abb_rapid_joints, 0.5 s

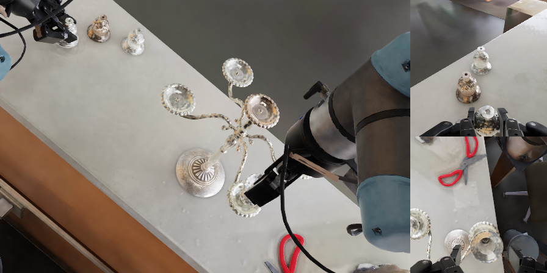R joints 93 -115 117 -91 -90 -52, 302 -274 271, 0 0 -100, -82 57 0, 68. L joints 60 -52 109 -184 -117 -149, 614 81 47, 24 -67 -70, -94 -33 -1, 34. Camera 0 -1 847, 50 -25 -83, 15 -92 36
T_ROB_R: MoveAbsJ [92.9,-115.5,116.7,-91.3,-90.1,-51.9], vmax, fine, tool0;
T_ROB_R: g_MoveTo 68.0;
T_ROB_L: MoveAbsJ [59.7,-52.1,108.6,-184.3,-117.0,-148.6], vmax, fine, tool0;
T_ROB_L: g_MoveTo 34.1;

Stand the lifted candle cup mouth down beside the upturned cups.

T_ROB_R: g_MoveTo 67.8;
T_ROB_L: MoveAbsJ [59.8,-51.9,108.4,-183.7,-116.7,-149.2], vmax, fine, tool0;
T_ROB_L: g_MoveTo 0.0;
